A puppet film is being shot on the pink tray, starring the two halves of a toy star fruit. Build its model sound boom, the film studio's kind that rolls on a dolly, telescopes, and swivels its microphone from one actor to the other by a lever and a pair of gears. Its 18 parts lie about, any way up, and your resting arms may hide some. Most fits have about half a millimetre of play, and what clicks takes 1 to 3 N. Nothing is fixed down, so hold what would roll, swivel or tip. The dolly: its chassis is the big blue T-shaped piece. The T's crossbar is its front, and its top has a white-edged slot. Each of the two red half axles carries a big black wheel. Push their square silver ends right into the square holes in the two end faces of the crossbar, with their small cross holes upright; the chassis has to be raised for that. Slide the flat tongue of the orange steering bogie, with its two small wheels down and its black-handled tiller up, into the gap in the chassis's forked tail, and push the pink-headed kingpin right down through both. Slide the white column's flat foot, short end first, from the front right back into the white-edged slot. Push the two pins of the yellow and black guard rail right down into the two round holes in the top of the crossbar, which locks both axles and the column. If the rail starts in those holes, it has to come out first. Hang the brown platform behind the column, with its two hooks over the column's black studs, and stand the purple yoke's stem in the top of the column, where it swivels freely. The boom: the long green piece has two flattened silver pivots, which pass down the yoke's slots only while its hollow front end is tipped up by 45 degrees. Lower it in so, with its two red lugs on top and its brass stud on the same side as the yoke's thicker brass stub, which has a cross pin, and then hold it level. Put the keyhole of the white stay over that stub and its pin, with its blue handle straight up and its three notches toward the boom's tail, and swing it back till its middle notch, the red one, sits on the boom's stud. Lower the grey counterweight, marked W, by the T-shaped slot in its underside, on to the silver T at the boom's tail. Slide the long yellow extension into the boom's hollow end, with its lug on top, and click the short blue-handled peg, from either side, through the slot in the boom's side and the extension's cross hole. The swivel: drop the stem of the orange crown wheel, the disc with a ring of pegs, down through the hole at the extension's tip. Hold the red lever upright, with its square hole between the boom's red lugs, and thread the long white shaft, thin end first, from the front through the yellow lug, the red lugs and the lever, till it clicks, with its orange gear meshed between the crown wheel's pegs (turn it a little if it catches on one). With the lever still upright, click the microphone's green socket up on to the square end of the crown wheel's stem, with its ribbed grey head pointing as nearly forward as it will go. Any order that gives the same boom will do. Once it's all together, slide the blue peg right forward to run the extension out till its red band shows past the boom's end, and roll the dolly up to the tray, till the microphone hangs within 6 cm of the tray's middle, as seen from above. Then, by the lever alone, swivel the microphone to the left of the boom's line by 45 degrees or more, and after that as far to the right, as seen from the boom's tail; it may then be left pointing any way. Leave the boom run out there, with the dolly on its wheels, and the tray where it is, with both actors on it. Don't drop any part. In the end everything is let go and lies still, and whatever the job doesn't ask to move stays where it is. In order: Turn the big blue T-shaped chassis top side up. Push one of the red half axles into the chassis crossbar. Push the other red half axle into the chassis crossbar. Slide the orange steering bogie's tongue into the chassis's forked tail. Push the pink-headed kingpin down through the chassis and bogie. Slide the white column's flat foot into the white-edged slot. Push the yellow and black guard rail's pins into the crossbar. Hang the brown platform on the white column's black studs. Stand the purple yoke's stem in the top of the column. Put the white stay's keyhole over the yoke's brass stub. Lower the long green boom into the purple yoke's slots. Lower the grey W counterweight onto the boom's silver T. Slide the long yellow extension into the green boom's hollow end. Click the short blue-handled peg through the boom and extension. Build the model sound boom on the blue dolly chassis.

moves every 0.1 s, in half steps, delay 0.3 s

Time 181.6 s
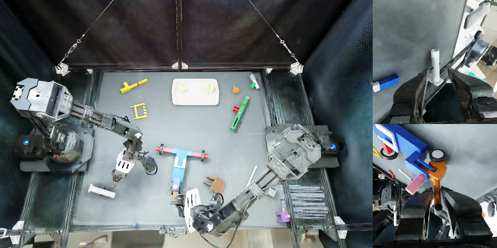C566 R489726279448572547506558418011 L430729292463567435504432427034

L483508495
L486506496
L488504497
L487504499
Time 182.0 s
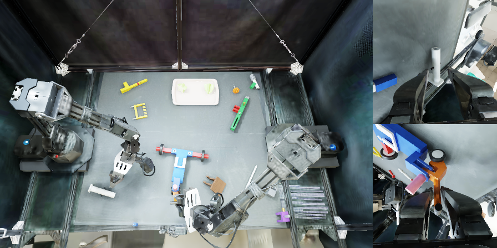C566 R489726279448572547506558418011 L428730291463567435505432427034

L488504497
L492504499
L494502499
L496502500
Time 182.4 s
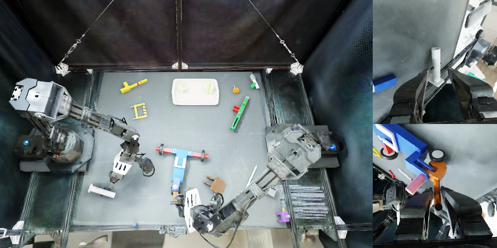C566 R489726279448572547506558418011 L427731291463567435505432427034

hold
hold
hold
L494512489502500501500
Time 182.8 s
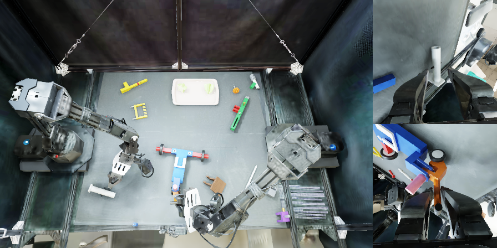C566 R489726279448572547506558418011 L427731290462567436504432427034

L487524479504502502500
L487522479
L486522481
L488522482
L487522484
L490516487
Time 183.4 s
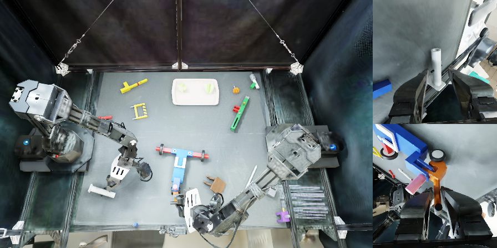C566 R489726279448572547506558418011 L425733288462568438502433426034

L491514492
L491516492
L491516490
L490516489
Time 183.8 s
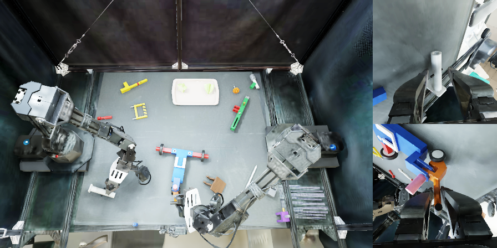C566 R489726279448572547506558418011 L424736285462568438502433426034

L492516488
L492512492
L495508496
L496506500
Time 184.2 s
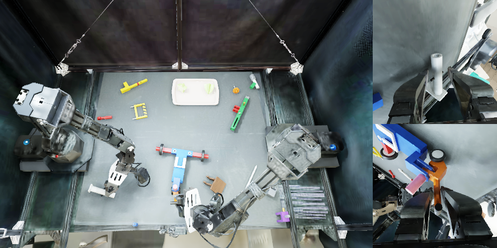C566 R489726279448572547506558418011 L423738284462568438502433426034

L494506499
L497506501
L498504499
L500502500
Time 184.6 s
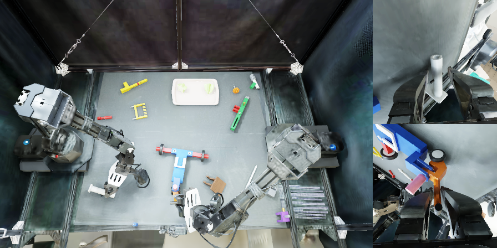C566 R489726279448572547506558418011 L422738283462568437502433426034

hold
hold
L499502502499500502467
L499500502500500500467
L502500501500500500480
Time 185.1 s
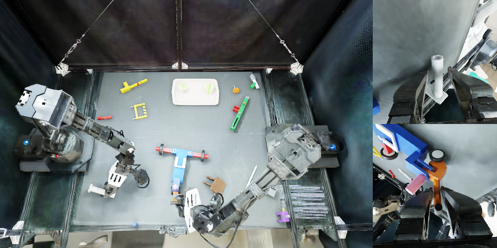C566 R489726279448572547506558418011 L422739283462568437503433426034

L500498500500500500482
L500500500500500500482
L502500501500500500482
L502488501
L500476500
L503464499
L505458498
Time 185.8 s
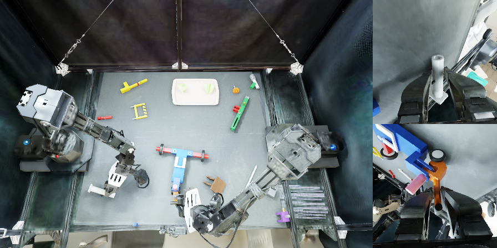C566 R489726279448572547506558418011 L422739283461567437504433426020

L505470498
L507482499
L508490497
L510490498
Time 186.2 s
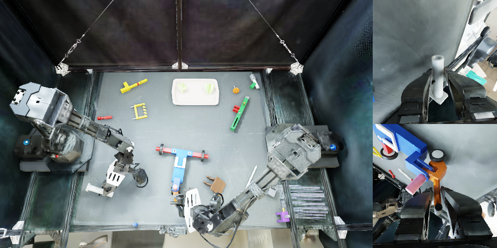C566 R489726279448572547506558418011 L421735283460567438505433425020

L510492498
L510492498
L507494499
L505496498
L503498499
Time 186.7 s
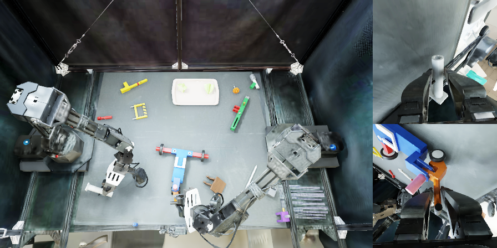C566 R489726279448572547506558418011 L421734283460567438504433426020

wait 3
L506484502
L510468507
L520464513506496492490
L531468520511490485490
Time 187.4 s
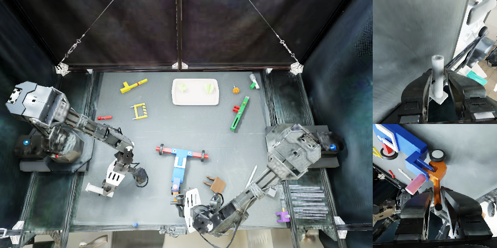C566 R489726279448572547506558418011 L421733283461567437504433426020

L540468524516484474490
L545470528520480469490
L546470529521478466490
L544474530523478466490
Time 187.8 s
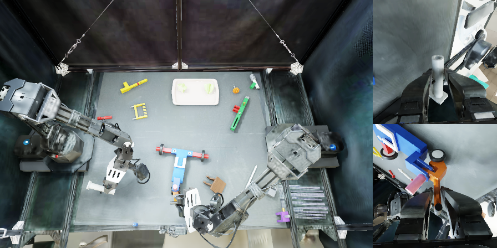C566 R489726279448572547506558418011 L425727285467572438503436423020

L541474531523478466490
L540476528523478466490
L540476528524480465490
L541478526524480465490
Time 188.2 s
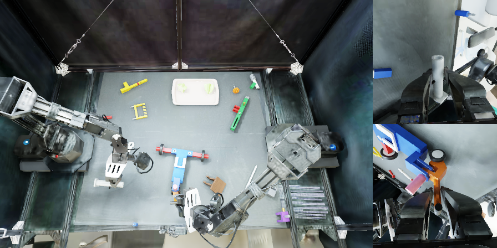C566 R489726279448572547506558418011 L434720289491583445502445416020

L541478526526480465490
L543478527526480465490
L545480528526480465490
L548482530524482465490
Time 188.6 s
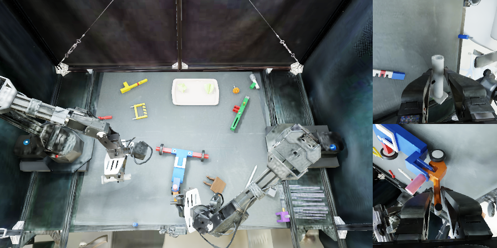C566 R489726279448572547506558418011 L442715294517589458505456410020

L549482532524482465490
L552484531526482465490
L552488531528482464490
L553490529528484464490
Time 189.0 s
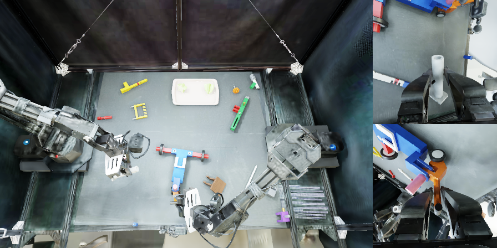C566 R489726279448572547506558418011 L450710299540588474511467406020

L553494529528486464490
L555494530529486463490
L555502528530486465490
L554506526534490467490
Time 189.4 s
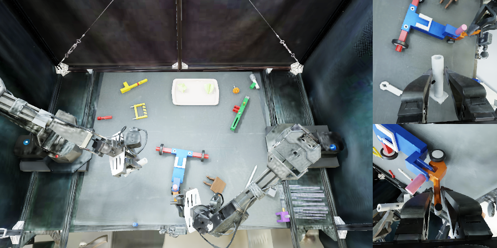C566 R489726279448572547506558418011 L459706305560580493521477405020

L554510526533490469490
L553514527535488469490
L552518527535486469490
L552520527535486469490
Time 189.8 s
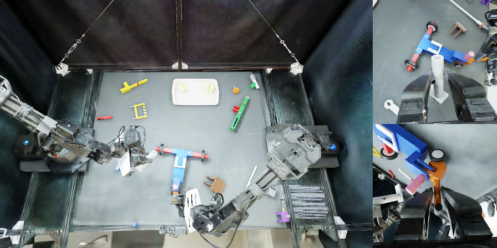C566 R489726279448572547506558418011 L467705310574567511530482406020

L550520526535486469490
L550518526533486469490
L551516524531484468490
L555512519530484467490
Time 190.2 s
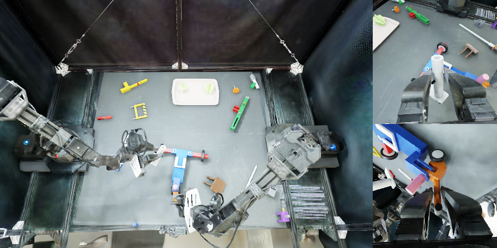C566 R489726279448572547506558418011 L477706317583546533541490409020

L555514519530484467490
L551514518527484468490
L536510511520490478490
L530510511515492485490
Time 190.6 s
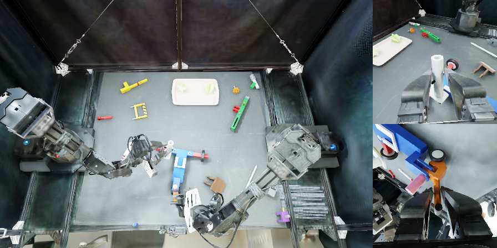C566 R489726279448572547506558418011 L485709323584523549551496414020

L529512508512494488490
L526514509511494490490
L523510508508496491490
L514512502506500496490
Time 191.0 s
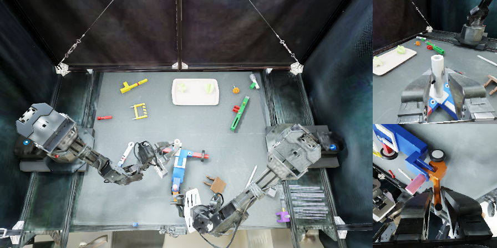C566 R489726279448572547506558418011 L491711325582507557557497418020

L511516496
L508518492
L508518491
L507514490
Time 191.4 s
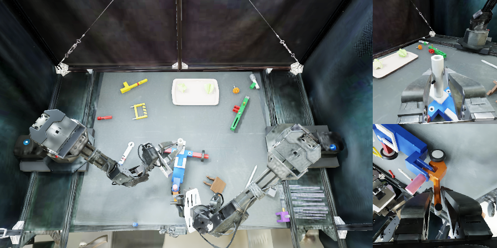C566 R489726279448572547506558418011 L494713327580501560560497420020

L504510491
L503506493
L503504493
L504502491
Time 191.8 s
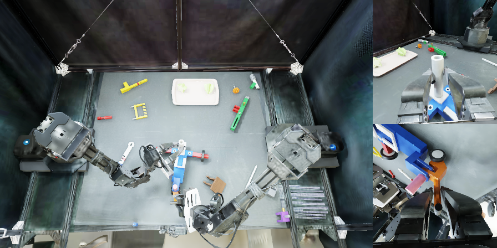C566 R489726279448572547506558418011 L495715327580501560560498420020

L502506494
L501504492
L501502492
L502502494
hold
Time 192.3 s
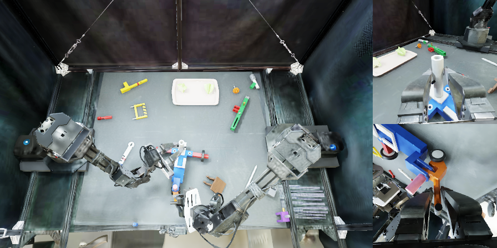C566 R489726279448572547506558418011 L495715327580501560560498420020

hold
hold
hold
hold
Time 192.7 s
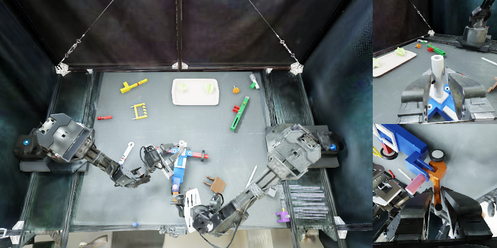C566 R489726279448572547506558418011 L496716326580501559559499420020

hold
L501506494
L500512489
L499508482
L497504477
L497500477
L497500477
